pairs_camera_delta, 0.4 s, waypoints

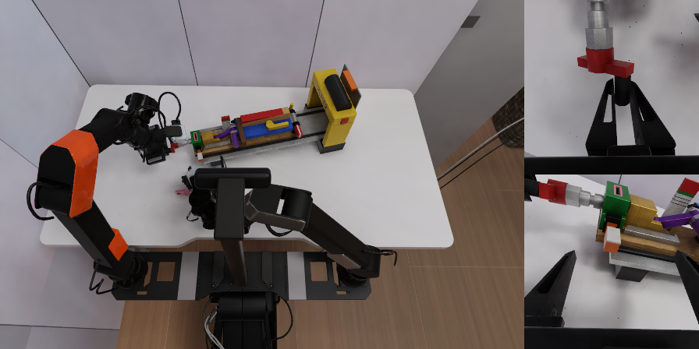R -166 -30 935, -20 -80 56, 94 -31 -11, 96. L -286 -68 938, 16 18 97, 25 94 -22, 13. Camera 896, 2 -46 -89

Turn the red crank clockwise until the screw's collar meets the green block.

R: position x=+0 y=+0 z=+0 rotation rx=+0.0 ry=+0.1 rz=+0.0 grip=+1 | L: position x=+0 y=+6 z=+13 rotation rx=-0.1 ry=+0.1 rz=+0.0 grip=-5
